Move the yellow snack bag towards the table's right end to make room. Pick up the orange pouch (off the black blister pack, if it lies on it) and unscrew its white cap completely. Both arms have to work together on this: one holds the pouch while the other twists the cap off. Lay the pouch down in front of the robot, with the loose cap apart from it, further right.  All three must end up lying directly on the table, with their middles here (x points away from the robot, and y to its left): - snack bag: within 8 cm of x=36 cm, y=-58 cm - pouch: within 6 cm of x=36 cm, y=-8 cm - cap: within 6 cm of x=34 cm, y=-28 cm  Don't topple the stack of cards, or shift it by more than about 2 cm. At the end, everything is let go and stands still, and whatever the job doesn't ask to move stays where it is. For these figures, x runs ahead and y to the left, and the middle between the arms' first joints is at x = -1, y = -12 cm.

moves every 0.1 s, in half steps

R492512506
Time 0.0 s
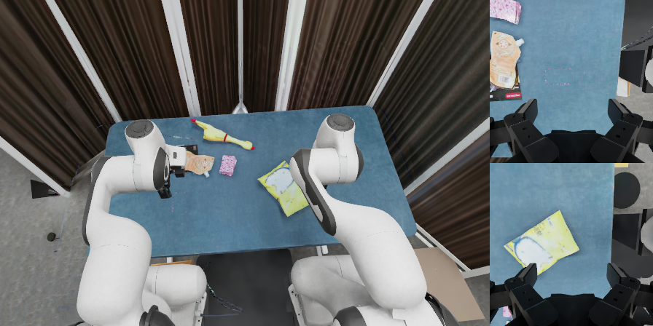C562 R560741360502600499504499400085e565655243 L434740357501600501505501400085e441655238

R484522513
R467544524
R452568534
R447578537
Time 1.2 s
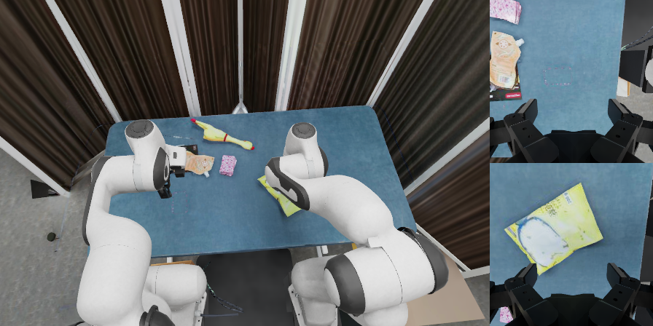C562 R542767373503600502507501400085e562648270 L434740357501600501505501400085e441655238

R435584548497504504500
R433586549496504502500
R433588549496504502500
R436588550
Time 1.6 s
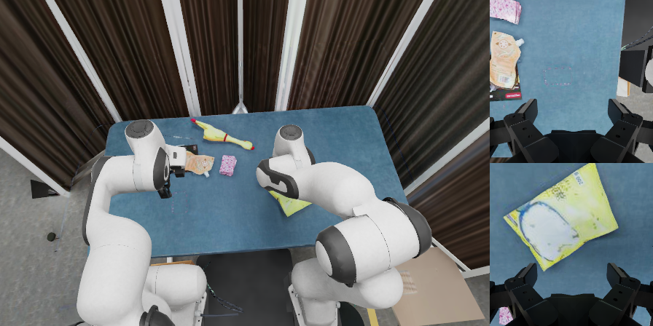C562 R533777379502600502507501400085e559647285 L434740357501600501505501400085e441655238

R438590551
R441590551
R443588550
R457568539
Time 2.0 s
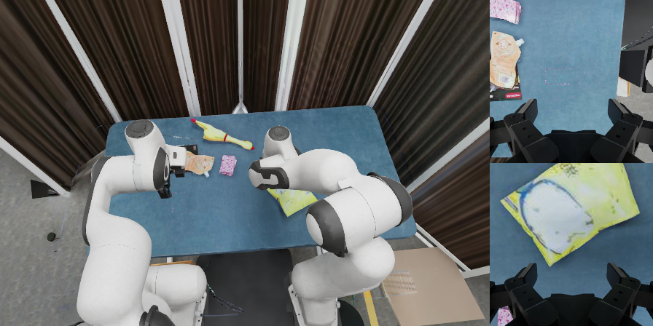C562 R525788384501600501506501400085e557650300 L434740357501600501505501400085e441655238

R461562537
R466556534
R468550533
R469548528
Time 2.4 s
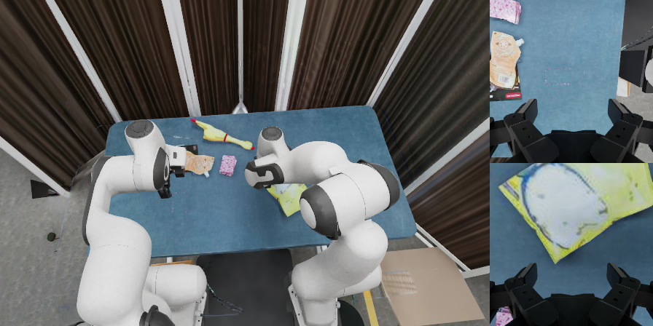C562 R521794388501600500506500400085e555653309 L434740357501600501505501400085e441655238

R473544526
R479538520
R483534520
R487532518
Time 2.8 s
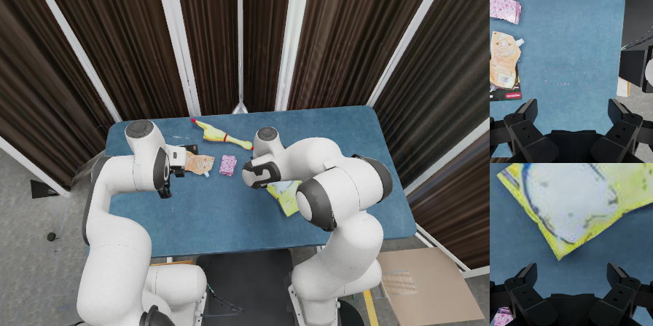C562 R518798390501600500506500400085e553656314 L434740357501600501505501400085e441655238

R487530518
R488530515
R488530515
R491526514
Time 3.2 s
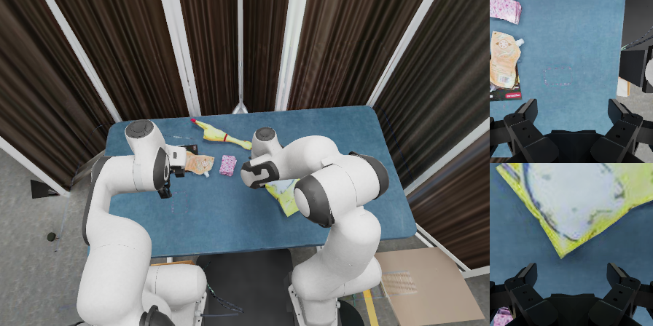C562 R516800391501600500506500400085e553657317 L434740357501600501505501400085e441655238

R495522512
R497518511
R498516510
R499514507
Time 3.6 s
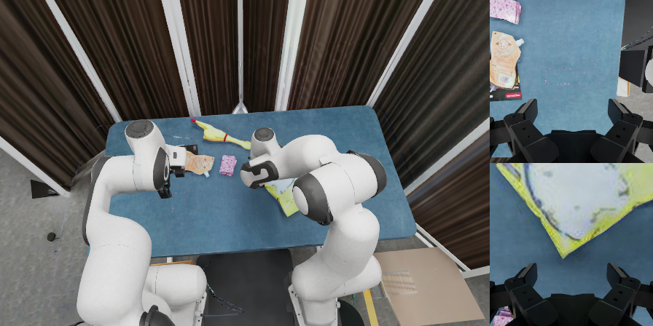C562 R516801392501600500506500400085e552658318 L434740357501600501505501400085e441655238

R499510507
R501508506
R500508504
R500508504
R500508504
R500508504
R500508504
R499508503
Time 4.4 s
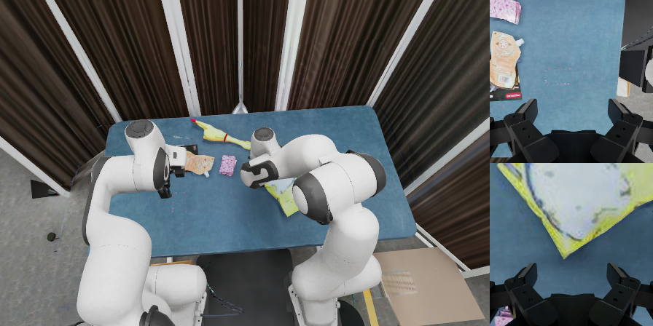C562 R516802392502600500506500400085e552658318 L434740357501600501505501400085e441655238

R499508503
R499508503
R499506503
hold
